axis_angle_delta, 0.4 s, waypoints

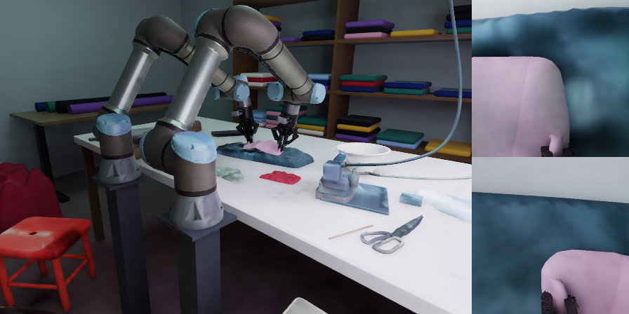R 649 -45 57, -5 20 -98, -24 95 21, 10. L 647 146 59, 3 -21 -98, -13 97 -21, 9. Camera -490 -863 432, 69 67 -29, 70 -72 0

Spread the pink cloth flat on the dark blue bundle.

right position: 0.0 0.0 0.4; gripper: 4.4
left position: 0.0 0.0 0.4; gripper: 4.3
